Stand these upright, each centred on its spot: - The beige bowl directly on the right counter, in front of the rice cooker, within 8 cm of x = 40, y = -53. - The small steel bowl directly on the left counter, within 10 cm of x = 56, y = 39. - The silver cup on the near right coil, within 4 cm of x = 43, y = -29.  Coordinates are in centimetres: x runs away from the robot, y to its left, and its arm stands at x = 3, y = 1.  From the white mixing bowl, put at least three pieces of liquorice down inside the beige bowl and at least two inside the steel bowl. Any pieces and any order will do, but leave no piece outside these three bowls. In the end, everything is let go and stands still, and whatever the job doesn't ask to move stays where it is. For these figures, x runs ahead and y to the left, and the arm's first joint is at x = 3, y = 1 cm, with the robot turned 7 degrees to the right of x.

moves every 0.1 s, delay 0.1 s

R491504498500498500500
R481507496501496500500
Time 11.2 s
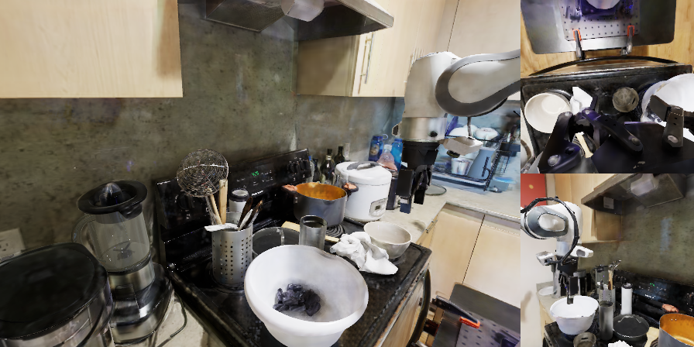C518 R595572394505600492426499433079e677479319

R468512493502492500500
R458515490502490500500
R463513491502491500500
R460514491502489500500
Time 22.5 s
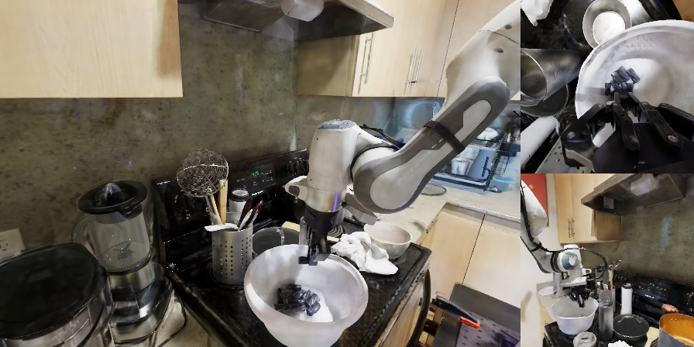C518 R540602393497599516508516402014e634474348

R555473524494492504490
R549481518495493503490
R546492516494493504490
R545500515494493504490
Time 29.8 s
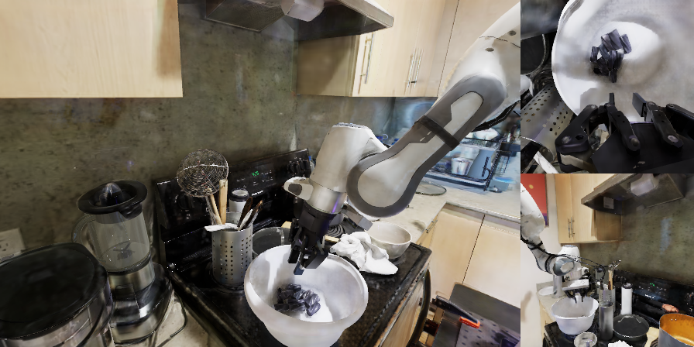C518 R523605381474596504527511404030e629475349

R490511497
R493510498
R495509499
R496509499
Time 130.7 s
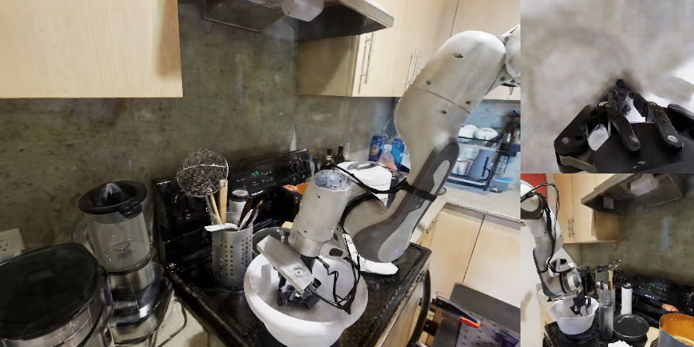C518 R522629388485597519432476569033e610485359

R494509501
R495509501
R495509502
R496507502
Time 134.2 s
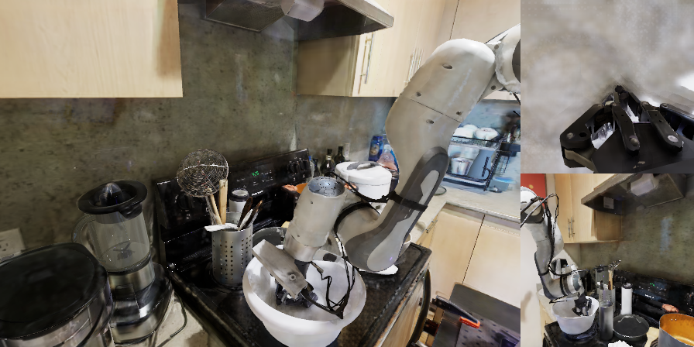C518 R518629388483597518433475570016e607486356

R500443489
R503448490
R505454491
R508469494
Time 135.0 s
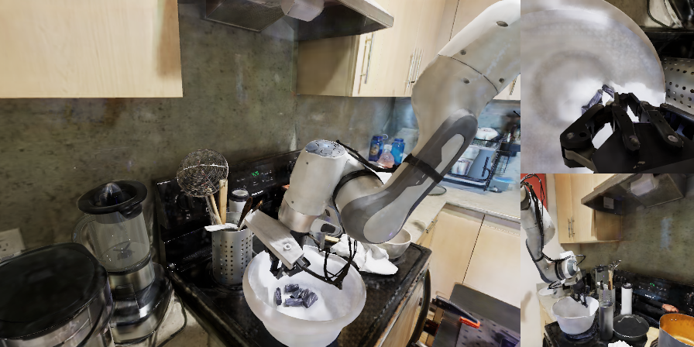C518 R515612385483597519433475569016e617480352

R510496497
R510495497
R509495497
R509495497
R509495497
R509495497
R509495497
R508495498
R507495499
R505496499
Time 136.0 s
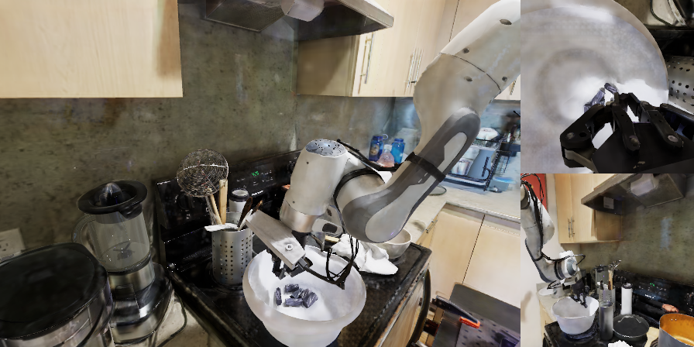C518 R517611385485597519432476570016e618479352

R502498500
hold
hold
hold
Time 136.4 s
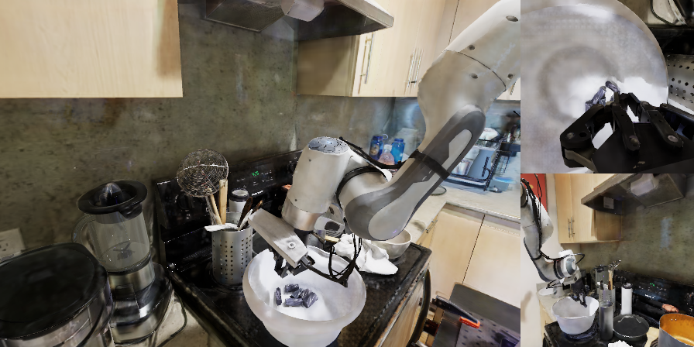C518 R518610385485597519432476570016e620478352

hold
R507494503
R515486506499499499490
R528475511499497499490
R538466515499496499490
R544464517499495499490
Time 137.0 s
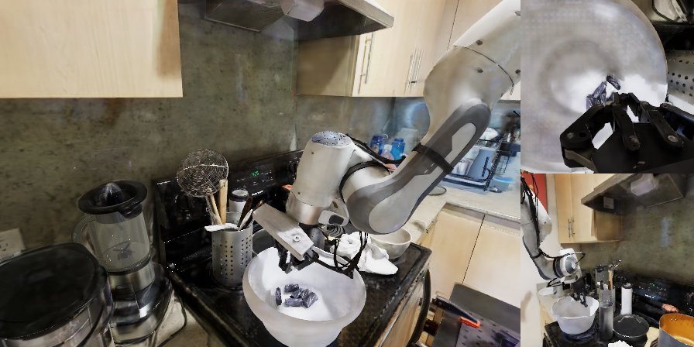C518 R524604388486598517430478568016e627476350

R546466517500495499490
R545469516500495499490
R534478511500496499490
R533483513499496499490
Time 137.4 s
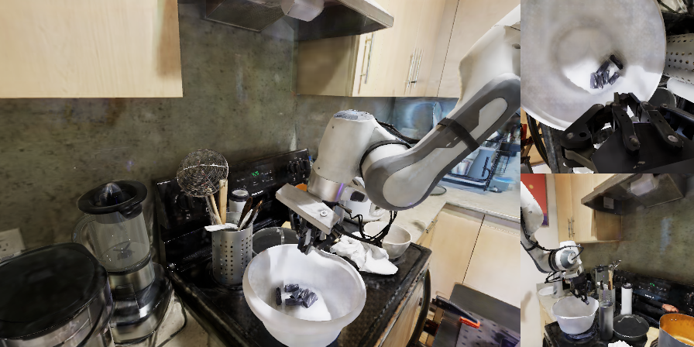C518 R536596393487598515427480565016e639473347

R535486516499496499490
R539487520499495499490
R531489517499496499490
R532492518499496499490
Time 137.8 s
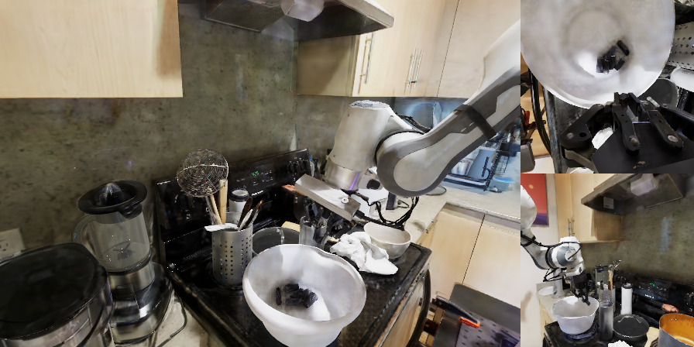C518 R546593398488598514423482562016e647472344

R533496520499495499490
R538499524498494499490
R530499520499496499490
R530501521499496499490
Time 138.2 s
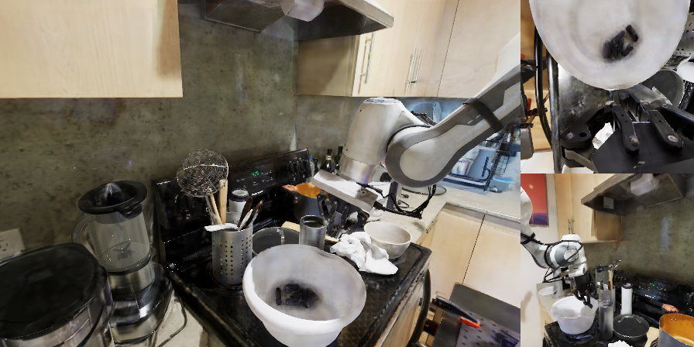C518 R556593404489599511420485558016e653472344

R531503522499495499490
R535505526498494498490
R528504522499495499490
R528504523499495499490
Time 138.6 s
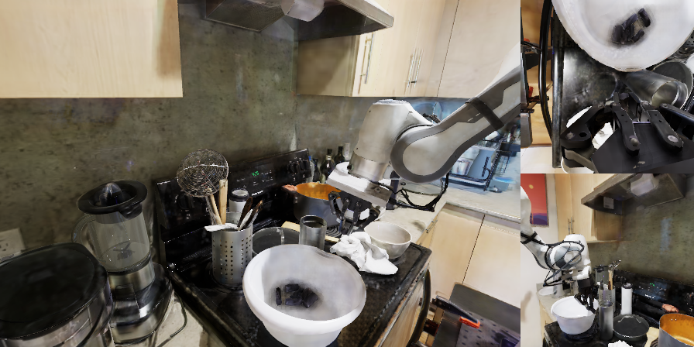C518 R566595410491599509417487554016e656472344

R529506524499495499490
R533508528498494498490
R526506523499496499490
R527506525499496499490
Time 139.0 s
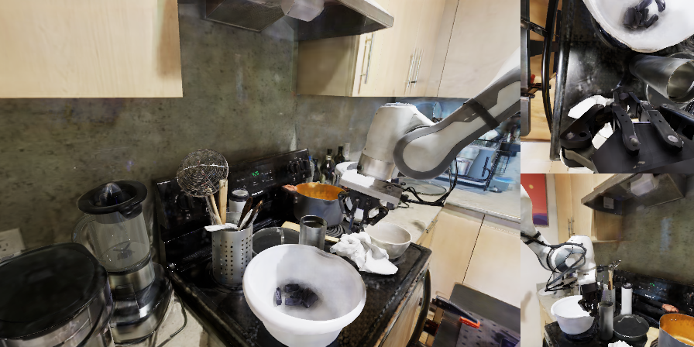C518 R574597416492599507414489550016e658472345

R528507526499495499490
R533509530498494498490
R526508525499496498490
R527509527499496498490
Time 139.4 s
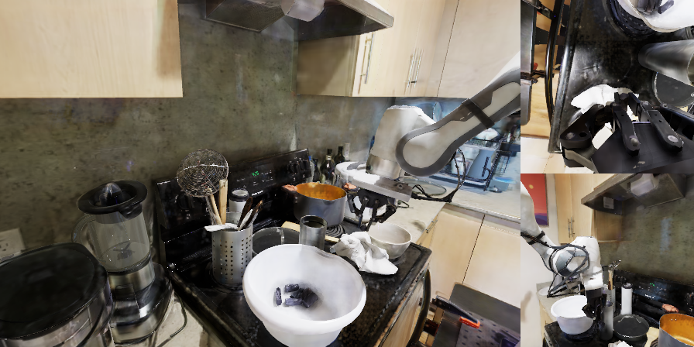C518 R584599423493600505411491544016e659472346

R528511529499495497490
R533513533499494497490
R527511530499496497490
R527511532499496497490e481500513
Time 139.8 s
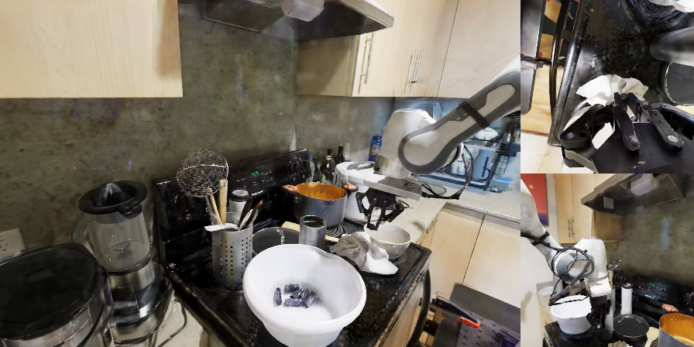C518 R593602428493600503408493540016e659472348

R528512535500496496490
R533515538500495496490
R525513533500496496490
R526517534500497496490
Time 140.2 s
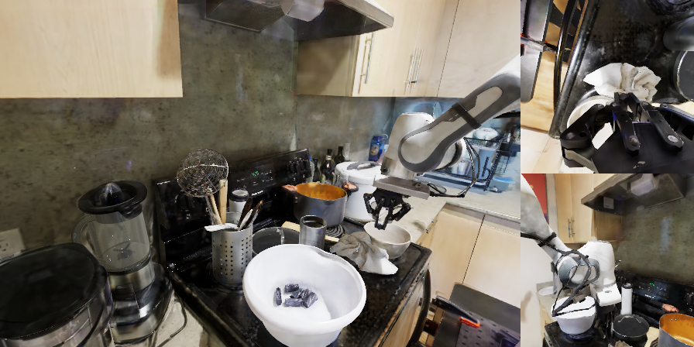C518 R602605434495600501406495535016e656472351

R527520536500497496490
R532523539500496496490
R525519535501497496490
R526523536502497496490
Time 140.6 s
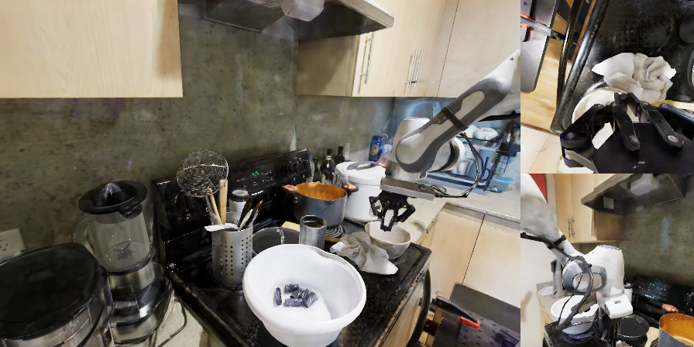C518 R609610440496600498405497531016e651473355

R525526536502497496490
R525526535502497496490
R525528535503498496490
R522526533503499496490
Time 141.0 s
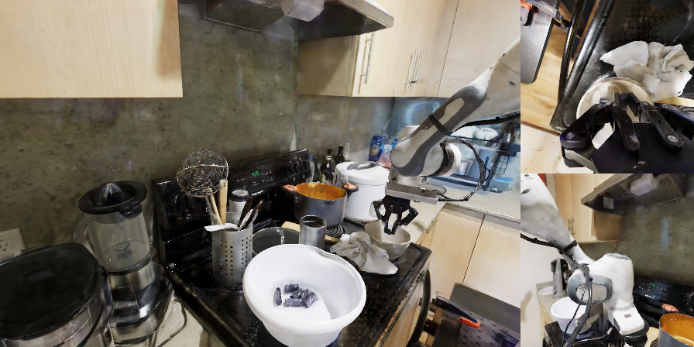C518 R615617445496600497404497529016e645474361

R519524530503499496490
R516519527503499496490
R512517524503499496490
R508515521503500496490
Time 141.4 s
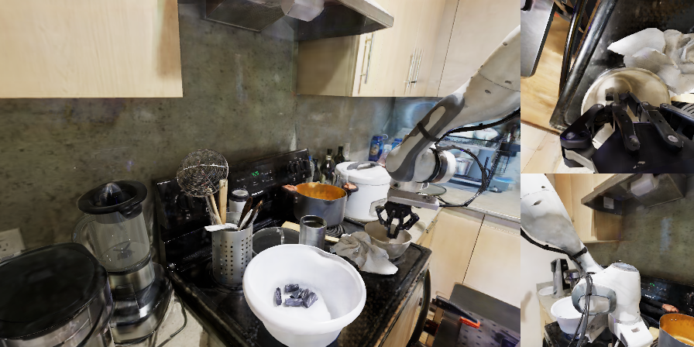C518 R619622447497600497404498528016e639476366

R506514519503500497490
R505514518503500497490
R505512518503500497490
R505511517504500497490
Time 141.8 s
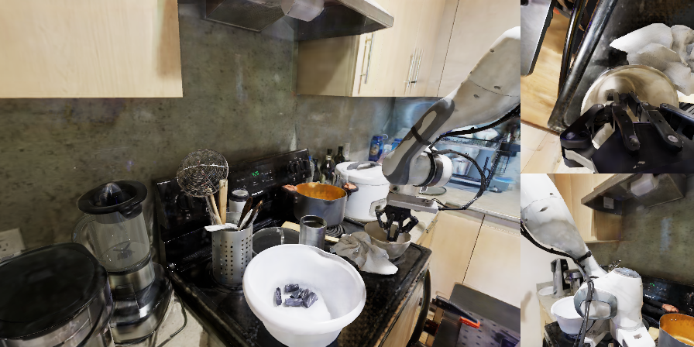C518 R619625448497600497404498528016e637478368

R505511517504500497490
R505510516503500497490
R505509516503500497490
R505507516503500497514
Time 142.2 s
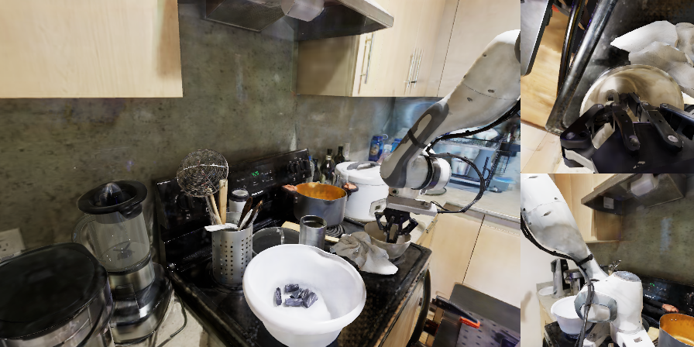C518 R619627448498600497404499527016e635478369

R504505517504500498511
R504504516504500498511
R504503516503501498500
R505503515503501497500
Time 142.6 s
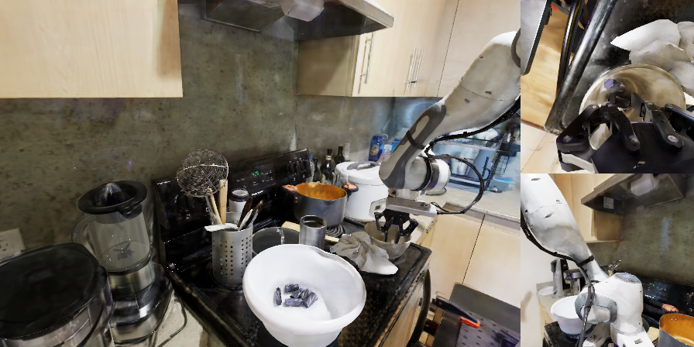C518 R619627448498600497404499527027e634479370

R505503515503501497500
R505503515503500497500
R505503515503500497500
R505503515503500497500
R505503515503500497500
R505503515503500497500
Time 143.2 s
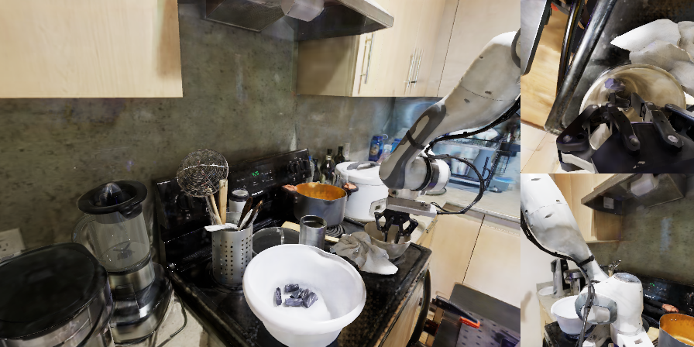C518 R619627449498600498404499527027e634479370

R504503513503500498500
R504502510
R503501505
R501500503
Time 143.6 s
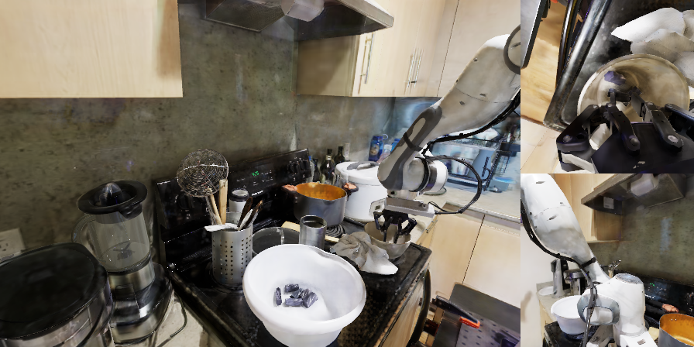C518 R620628452500600500404500528027e633480371

R501499502
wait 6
R500489500
R500478500
R506464499500497503508
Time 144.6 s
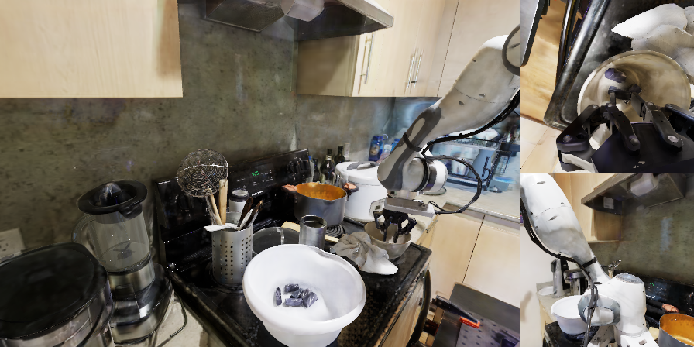C518 R621626454500600501403500526028e635479370

R510452495500495507508
R519450492500493511505
R526453488500491514500
R529468484500491513500
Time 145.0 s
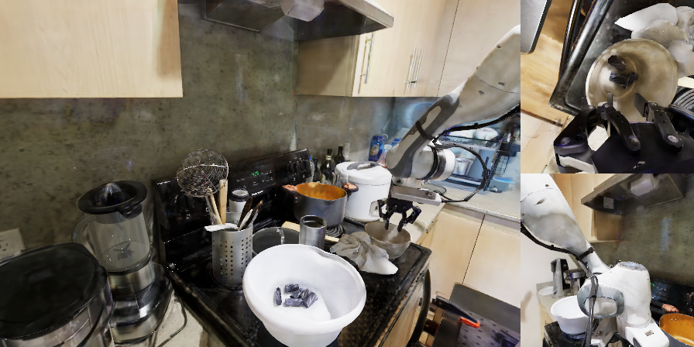C518 R625616456494600503402494521034e642476366

R526481482499492512500
R518492483499494510500
R511497485499495508500
R504499487499497506500
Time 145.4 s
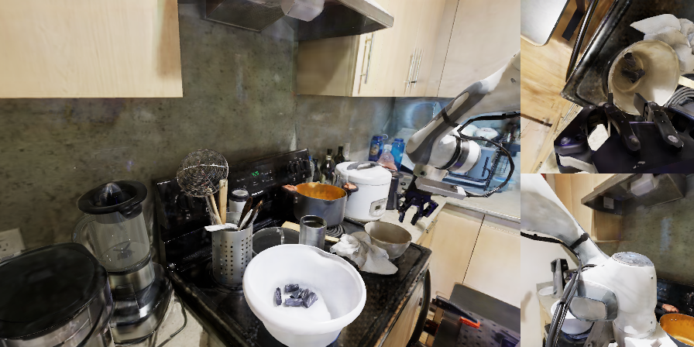C518 R635611455486599504402485514034e651474361

R501500488498498505500
R501501489498498505500
R503501490498498505500
R505502490498499505500
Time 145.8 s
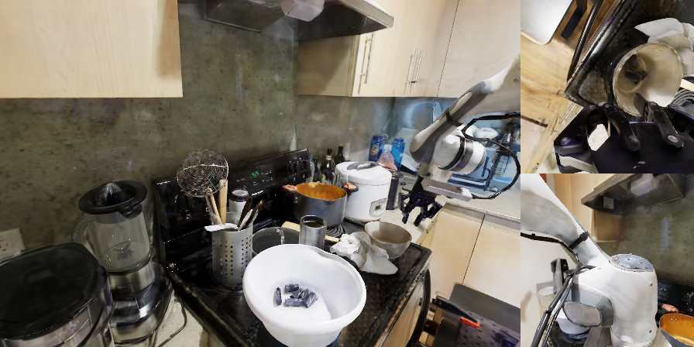C518 R637612454483599504402483511034e652474360

R506503491498499505500
R504503491498499504500
R501502492498499503500
R499502492
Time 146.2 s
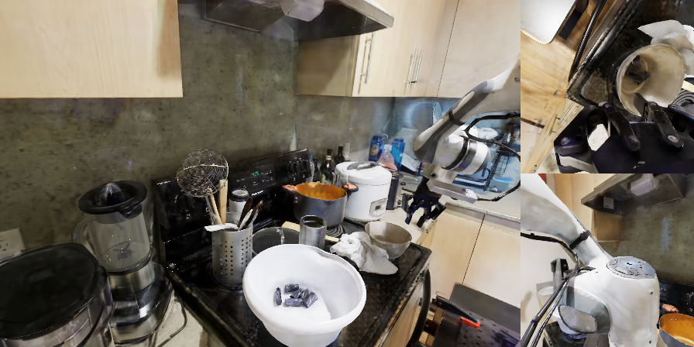C518 R639612454481598504402481510034e652474360

R497502492
R497502492
R497502492498501502500
R497502493498501502500
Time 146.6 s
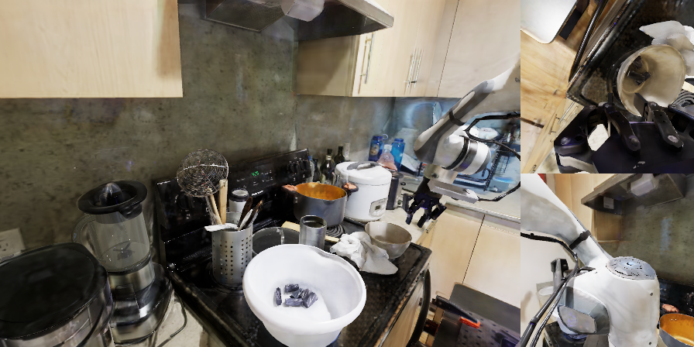C518 R639612453481598503402481510034e652474360

R497501494
R498500495
R498500495
R498500495
R498500495
R498500495
R497500496
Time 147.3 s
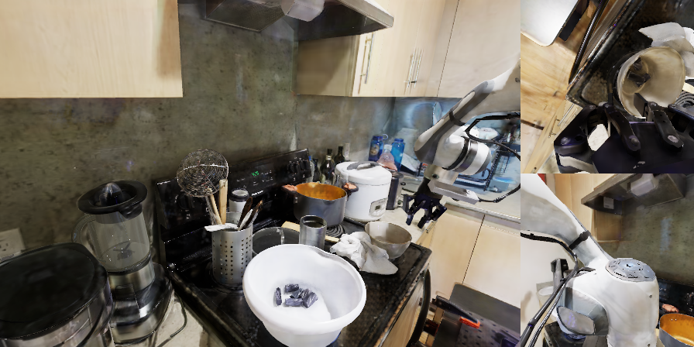C518 R639613452481598502403480511034e652474360

R497499497
R497499498
R497499499
R497498499
R497498499
R497498499
R497498499
R497498499
R497498499
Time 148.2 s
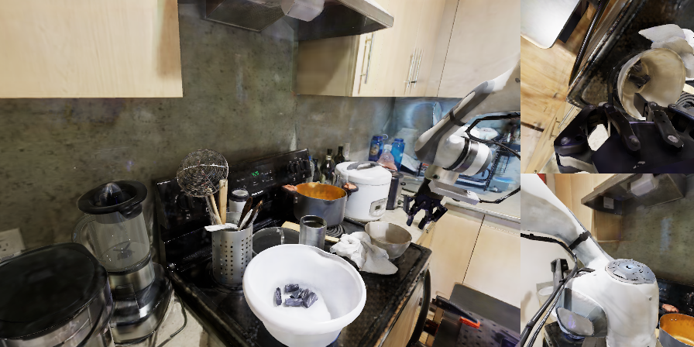C518 R638613452480598502403480511034e652474360

R498498499
hold
hold
hold
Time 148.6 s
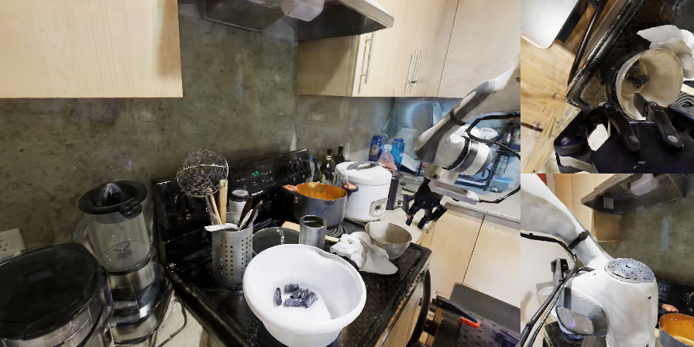C518 R638613452479598502403479511034e653474360

hold
hold
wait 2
R499510501
R497519501
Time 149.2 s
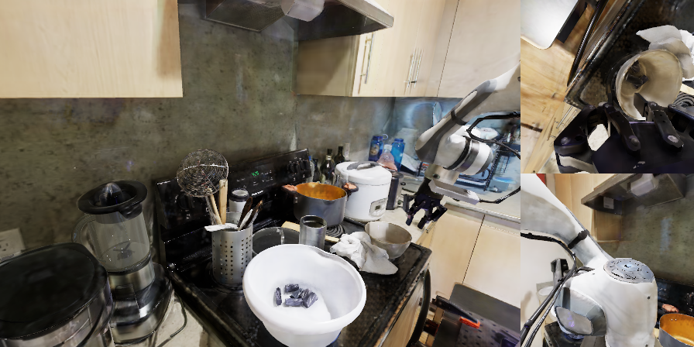C518 R638612451479598502403479511034e652474360

R496527501
R498534503
R500534505501499496500
R501532507501499495500
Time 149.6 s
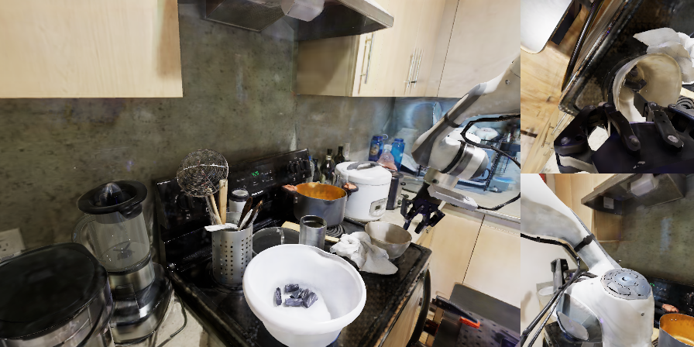C518 R635619449476597501404476511034e647475364

R502527509501499495500
R503522510501500496500
R504517511501500496500
R504513510501500497500
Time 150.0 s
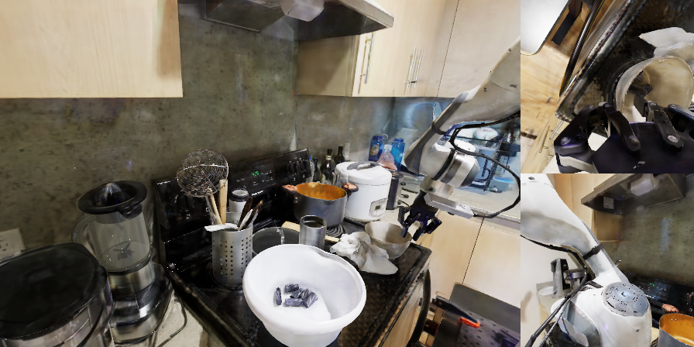C518 R634624449477597501403477511034e643477368

R505510510501500497466
R505508509502500497466
R505507508502500497469
R505506508501500497478
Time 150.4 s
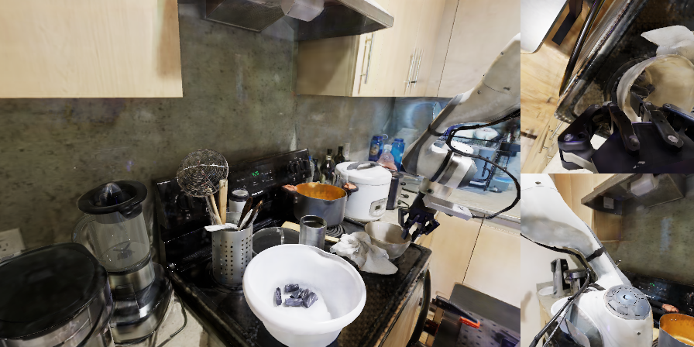C518 R634624450477597501403477511014e641477369

R505507507501500497486
R504506507501500498493
R503505507501500498494
R503505507501500498494
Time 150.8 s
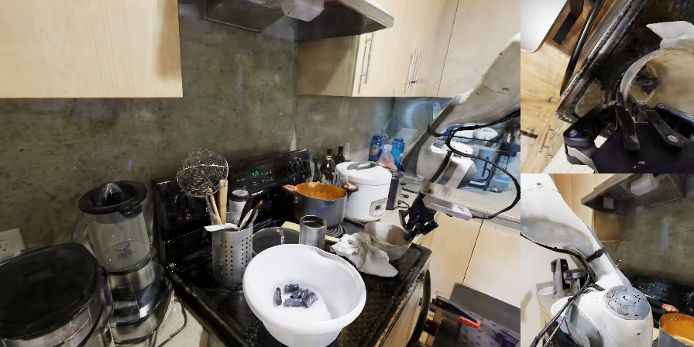C518 R634625450478597501403478511006e641477369

R503505507501500498494
R503505507
R503505507
R503505507
R503505506
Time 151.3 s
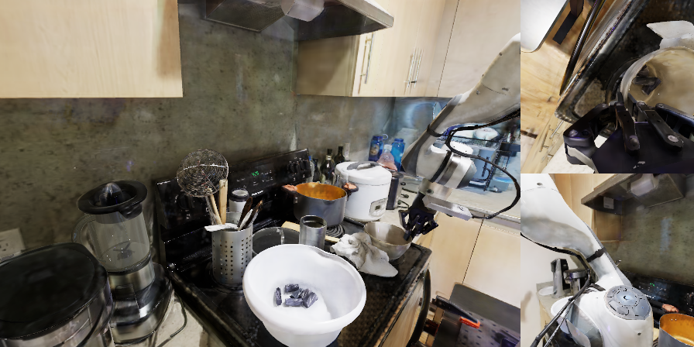C518 R634625451478597501403478510006e641478370

R503500504
R504495503
R503485501
R503476501
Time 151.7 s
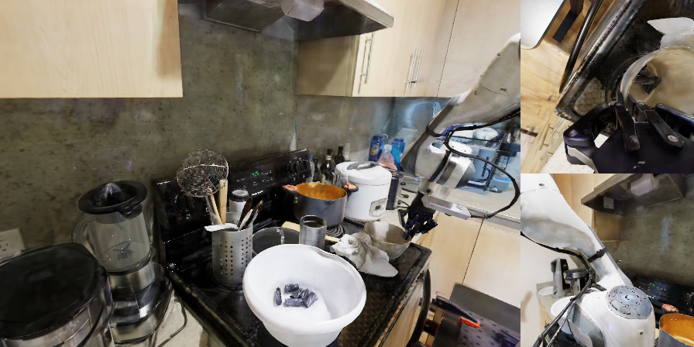C518 R635625452480598501403480510006e641477369

R502468500
R499461500
R495465498501502503494
R493472495500502504494
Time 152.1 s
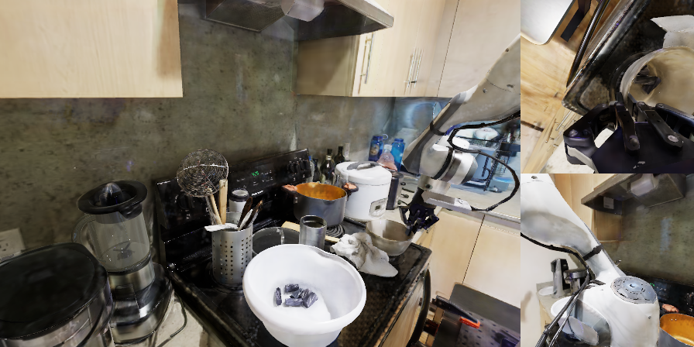C518 R637620454483599502402483510006e644476368

R493480491499501505494
R494486490499501504494
R495488490499500503494
R495488491499500503494
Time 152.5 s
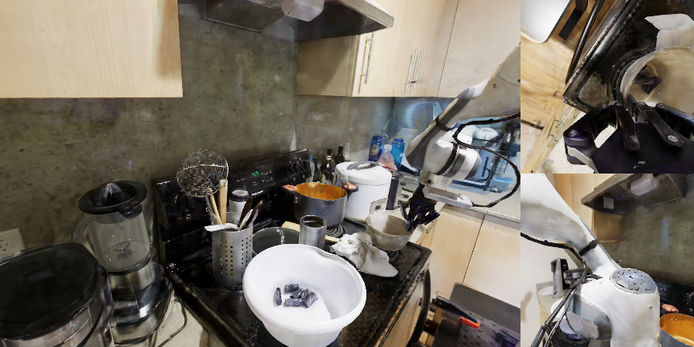C518 R637618454482598503402482510006e646476365

R494488492499500503494
R494487492499500503494
R494487492499500503494
R495487493499500503494
R495487493499500503494
R495487493499500503494
R495487493499500503494
R495487493499500503494
R495488493500501503494
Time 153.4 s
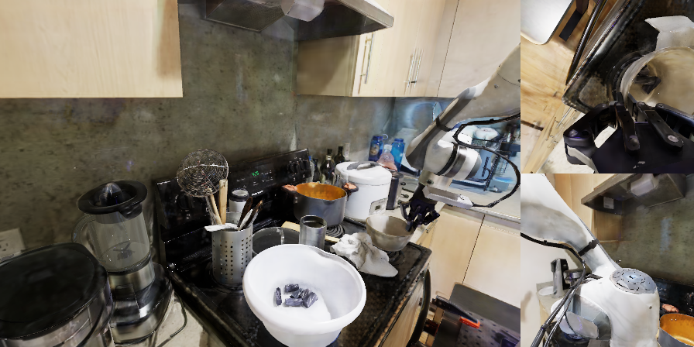C518 R637618453482598502402482510006e647475365

R495489495500501503494
R496492497
R497495498
R498497500
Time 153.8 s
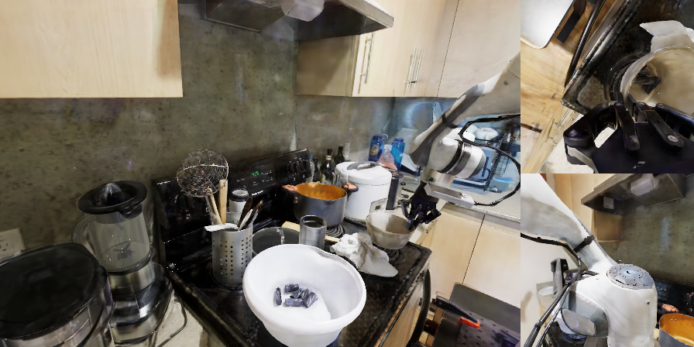C518 R636615452480598502403480511006e649474362

R498498500
R498498500
R498498501
R499498501
R499498501
R499498501
R499498501
R499498501
R499498501
R499498501
R499498501
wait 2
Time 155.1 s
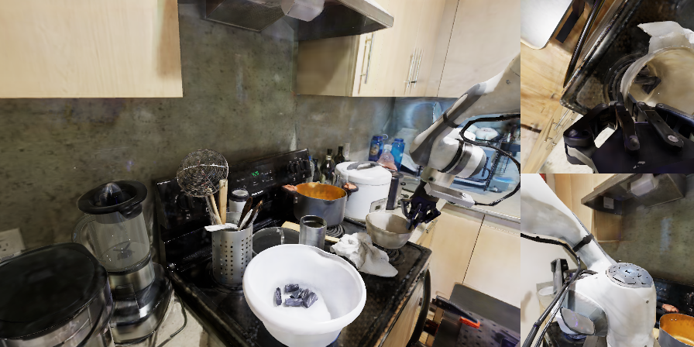C518 R635615452479598502403479511006e650474362

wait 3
R506501507
R511501515
R519502527
R526504538
R523506535
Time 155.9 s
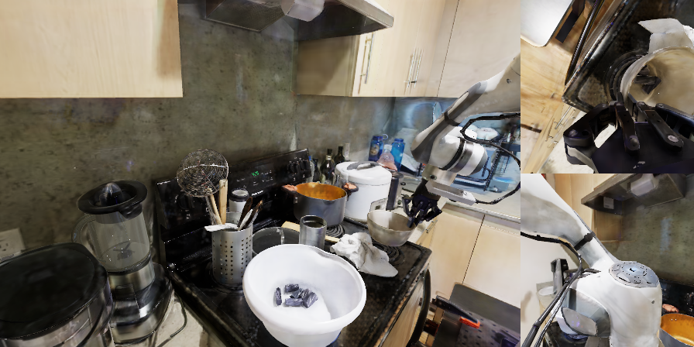C518 R638613455478598502403478512006e649475364

R525510538
R525512540
R527512543
R529513547
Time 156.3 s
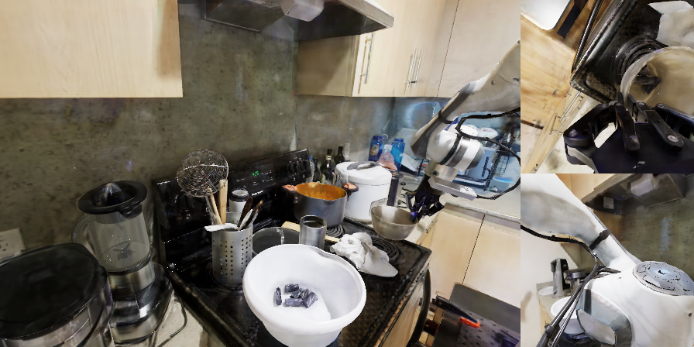C518 R646613464479598502403479512006e644478371

R529514549
R528516550
R527519551
R526521551
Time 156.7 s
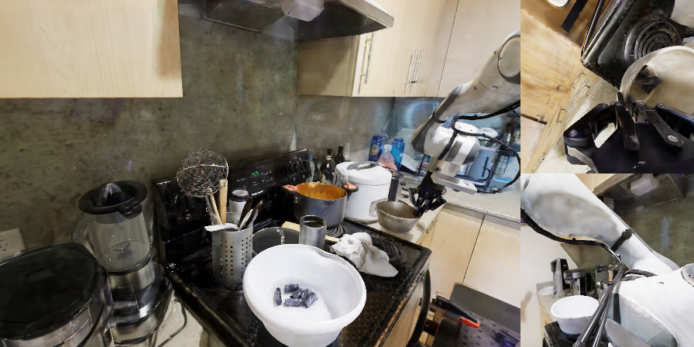C518 R657613477480598503403480512006e640484381

R525523550
R524527549
R523532549
R520534546
